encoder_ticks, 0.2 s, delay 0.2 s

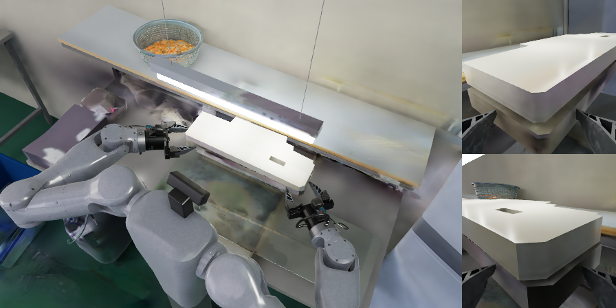R joints 26 13 -43 -126 75 -7 28, 379 -148 351, 58 81 -6, 81 -58 -2, 75. L joints -13 45 21 -138 -66 5 -35, 315 242 352, 77 -62 -18, -64 -77 -8, 74. Camera -257 -386 1325, 49 39 -78, 62 -78 0
2349,2192,1558,610,2901,1972,2362,75,1902,2557,2284,478,1302,2101,1651,74

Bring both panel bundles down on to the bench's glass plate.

2266,2040,1421,594,2794,1843,2173,70,1646,2699,2591,690,1490,1996,1405,69
